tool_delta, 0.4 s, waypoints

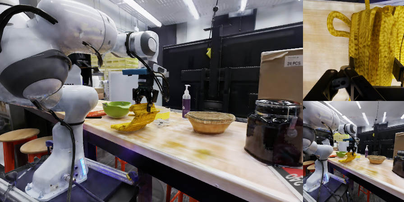R -39 130 675, -10 99 -11, -79 -1 61, 59. Camera 235, 0 13 99, 100 0 0

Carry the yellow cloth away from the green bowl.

R491443543499498510460
